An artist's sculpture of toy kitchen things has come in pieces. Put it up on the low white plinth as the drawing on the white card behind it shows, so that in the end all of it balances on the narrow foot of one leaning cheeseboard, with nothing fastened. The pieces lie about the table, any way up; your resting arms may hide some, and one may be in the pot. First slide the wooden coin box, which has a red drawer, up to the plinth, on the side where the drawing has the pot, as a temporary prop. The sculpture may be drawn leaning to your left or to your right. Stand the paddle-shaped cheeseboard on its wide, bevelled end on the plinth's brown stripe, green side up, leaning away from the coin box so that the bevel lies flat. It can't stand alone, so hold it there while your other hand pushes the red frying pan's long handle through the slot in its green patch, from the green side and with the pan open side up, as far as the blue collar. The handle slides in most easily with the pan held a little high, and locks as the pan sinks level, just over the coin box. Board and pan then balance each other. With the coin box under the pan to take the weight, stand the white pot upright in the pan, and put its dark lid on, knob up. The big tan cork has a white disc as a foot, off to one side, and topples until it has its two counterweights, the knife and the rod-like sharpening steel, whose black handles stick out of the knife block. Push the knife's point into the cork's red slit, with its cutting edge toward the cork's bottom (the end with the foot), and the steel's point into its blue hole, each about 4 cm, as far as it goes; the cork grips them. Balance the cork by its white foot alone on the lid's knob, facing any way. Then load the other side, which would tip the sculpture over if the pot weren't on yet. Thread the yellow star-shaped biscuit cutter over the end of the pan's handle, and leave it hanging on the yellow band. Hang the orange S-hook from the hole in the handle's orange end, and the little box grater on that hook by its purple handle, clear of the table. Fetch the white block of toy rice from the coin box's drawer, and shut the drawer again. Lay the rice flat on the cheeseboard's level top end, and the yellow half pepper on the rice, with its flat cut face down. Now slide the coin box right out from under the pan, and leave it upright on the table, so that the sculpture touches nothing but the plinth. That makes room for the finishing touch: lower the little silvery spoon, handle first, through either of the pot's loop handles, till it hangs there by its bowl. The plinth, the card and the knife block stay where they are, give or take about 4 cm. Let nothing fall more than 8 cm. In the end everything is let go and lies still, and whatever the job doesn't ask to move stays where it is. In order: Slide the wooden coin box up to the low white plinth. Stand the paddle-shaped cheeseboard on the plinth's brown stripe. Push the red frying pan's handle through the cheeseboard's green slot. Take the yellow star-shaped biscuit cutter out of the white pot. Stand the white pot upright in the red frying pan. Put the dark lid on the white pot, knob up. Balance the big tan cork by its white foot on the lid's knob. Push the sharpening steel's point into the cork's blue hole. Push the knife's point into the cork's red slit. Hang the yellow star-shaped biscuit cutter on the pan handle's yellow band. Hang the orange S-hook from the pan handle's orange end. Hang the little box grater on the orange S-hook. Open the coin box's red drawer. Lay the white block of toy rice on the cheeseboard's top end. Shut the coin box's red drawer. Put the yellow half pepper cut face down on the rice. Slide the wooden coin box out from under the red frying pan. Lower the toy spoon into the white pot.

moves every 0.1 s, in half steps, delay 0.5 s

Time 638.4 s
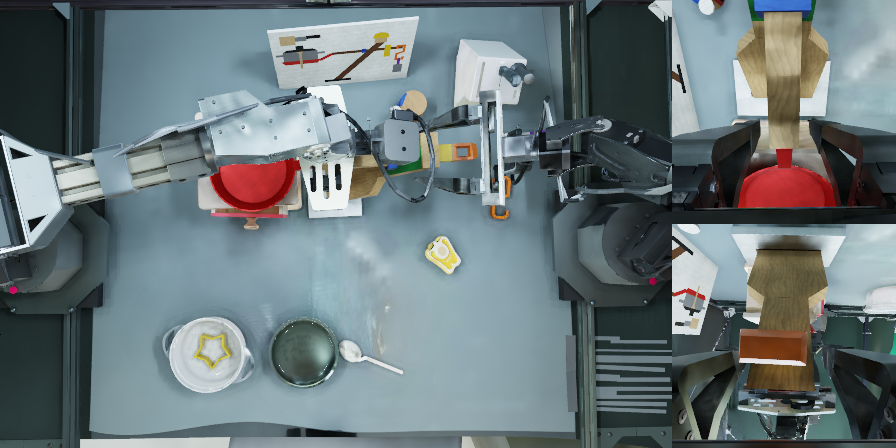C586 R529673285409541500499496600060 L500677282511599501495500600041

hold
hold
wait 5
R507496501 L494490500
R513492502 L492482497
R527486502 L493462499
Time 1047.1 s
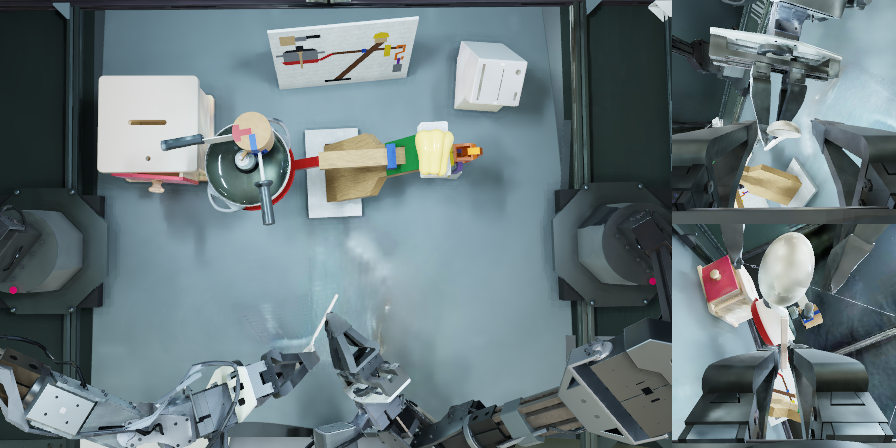C586 R498670230441492580465592483005 L493665214582555513547420538046

R499496499 L496506507
R499496499 L497504506
R499496499 L497504506
R499496499 L497506508
R499496499 L497504506
L496504507
L496506507
L496504507
L497504506
L497504506
L497504506
L496504507
R500496500 L497504508
L497504508
L497504506
L497506506
L497506506
L496506507500498503494
L497504506500498503494
L497504506501500501488
L499502507500500500488
L499504507501500501488
L499502507500498500488
L497504506501498501488
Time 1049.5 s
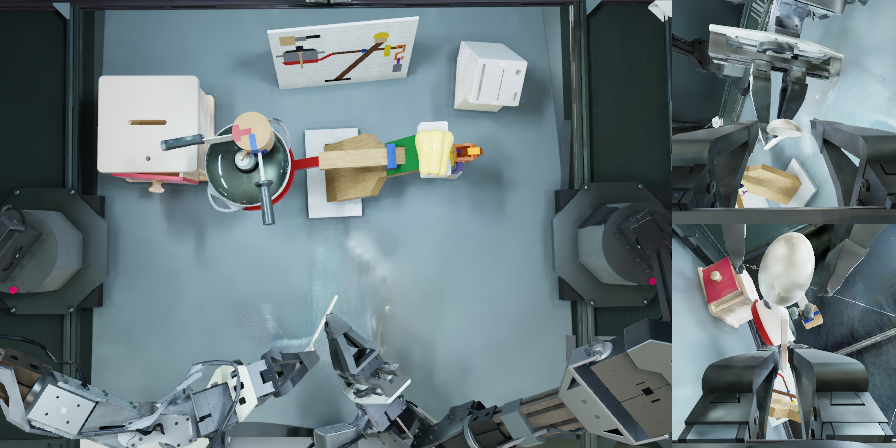C586 R498670230440492580465592483005 L493665215582555514547421539041

L496504504501500501488
L496504504499500501494
L496504504499500501494
L496506504501498501494
L497506506501498501504
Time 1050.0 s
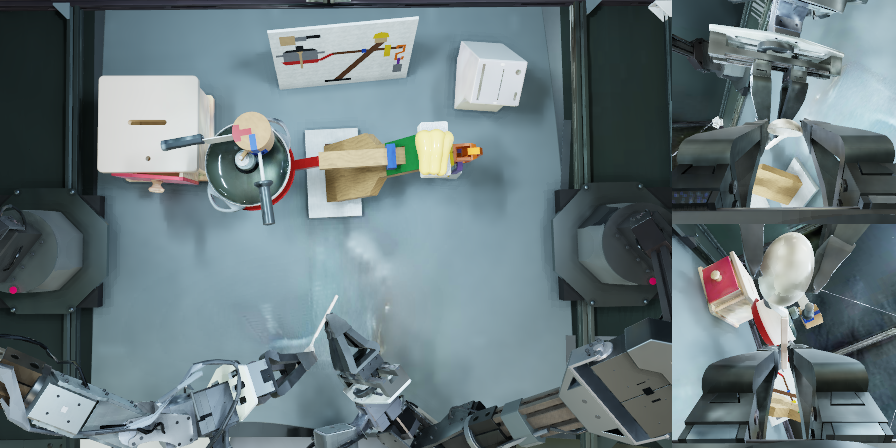C586 R498670230441493580465592482005 L493665215582555514547420538027

L496504504
L496504504
L496504504
L497504506
L496504504
L497504506
L496504504
L496504504
L496504504
L497504506
L497504506
L497504503
R500500500500500500521 L497504503
R499500499500500500521 L497504503
R500500500500500500516 L497504503
L496504501
R500504503 L496504501
L497504503
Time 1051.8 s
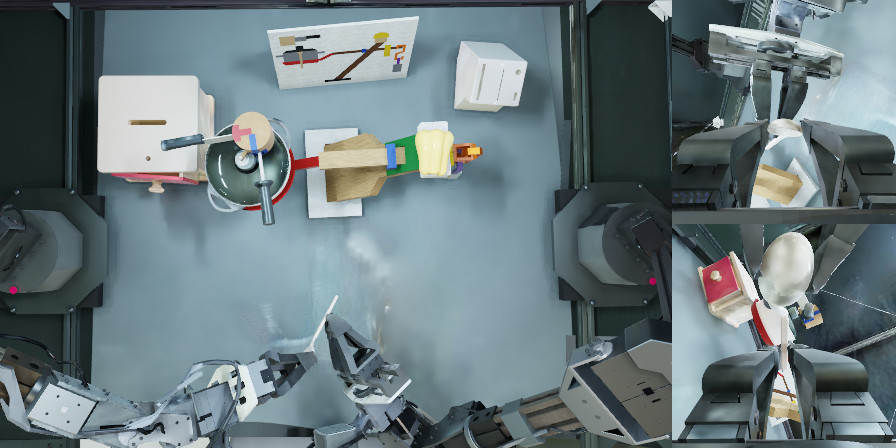C586 R498670230440492580465592483016 L493665215582555514547420538027

R501506501
R501506501 L497502503
R501504501
R501506501
R501506501
R501506501
R501504501
R501506501
R501504501
R501504501
R501504501
